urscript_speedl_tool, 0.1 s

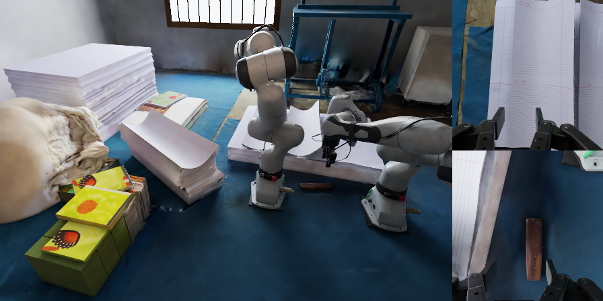R 492 777 1058, 3 100 5, -3 5 -100, 66. L 188 562 1491, 6 97 21, 97 -1 -24, 44. Camera 938, 0 56 83, 100 1 0

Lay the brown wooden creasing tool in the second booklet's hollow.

speedl(in_tool([0.007, -0.004, 0.001, 0.02, 0.01, 0.01]), a=5) # right
rq_move(63) # right
speedl(in_tool([0.003, -0.001, 0.002, 0.01, 0.03, 0.03]), a=5) # left
rq_move(127) # left
